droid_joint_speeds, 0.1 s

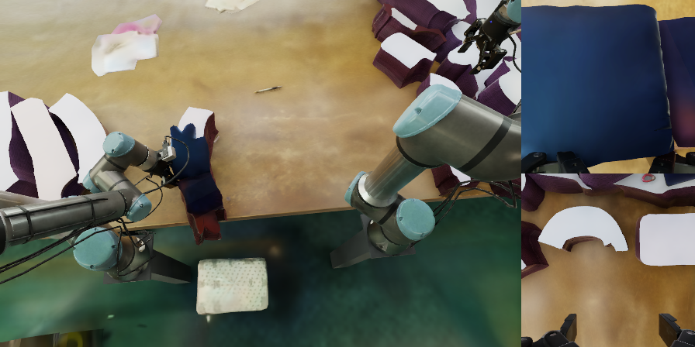R joints 46 -91 84 -81 -88 -134, 440 -696 378, 0 5 -100, -100 0 0, 86. L joints 43 -100 153 -158 -100 -148, 289 293 57, 6 -30 -95, -98 -19 0, 68. Camera -180 3 1058, 41 -3 -91, -9 -100 -1

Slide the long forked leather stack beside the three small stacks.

[0.00, 0.00, 0.00, 0.00, 0.00, 0.00, 0.02, -0.23, 0.40, -0.32, -0.19, 0.02, -0.15, 0.22]
